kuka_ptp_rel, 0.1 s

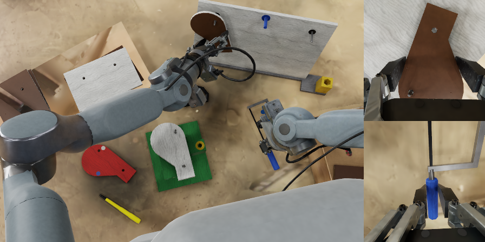R joints -22 36 -71 98 109 -26 44, 235 -252 44, -3 -2 -100, 18 -98 2, 18. L joints 11 -76 73 -66 62 18 11, 574 -154 177, 64 -58 -51, 16 75 -64, 76. Camera 112 45 1191, 22 -5 -97, -21 -98 0

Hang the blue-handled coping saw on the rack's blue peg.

R: PTP_REL {A1 -1.33, A2 -0.49, A3 0.16, A4 1.96, A5 -5.03, A6 7.40, A7 1.87}
R: GRIP(0.0)
L: PTP_REL {A1 -0.02, A2 -0.18, A3 -0.05, A4 0.35, A5 -0.04, A6 -0.11, A7 -0.06}
L: GRIP(36.4)
